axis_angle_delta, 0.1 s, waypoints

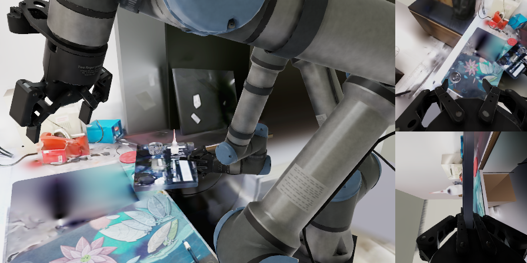R 522 -293 77, 89 45 1, 1 0 -100, 17. L 376 265 420, 47 0 -88, 1 -100 0, 88. Camera -49 529 596, 49 -79 -37, -85 -52 0

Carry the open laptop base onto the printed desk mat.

right position: -0.1 1.2 -1.0; rotation: 0.08 0.16 0.98 1.3; gripper: 0.0
